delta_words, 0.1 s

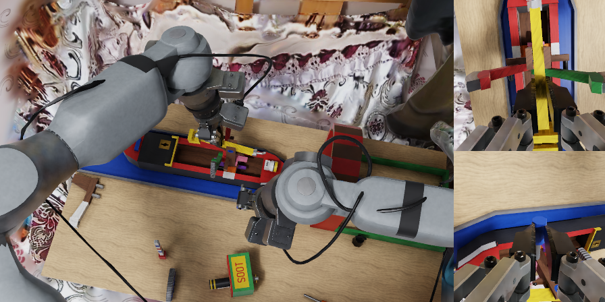R 30 1025 335, -32 91 28, -93 -36 11, 12. L -17 1012 466, 16 99 -3, -19 0 -98, 10. Camera 1290, 0 92 40, 100 0 0

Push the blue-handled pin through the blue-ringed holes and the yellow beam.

R left 19 up 4 away 18 tipaway 1 cw 2 tipleft 3 close 12 L right 0 close 10
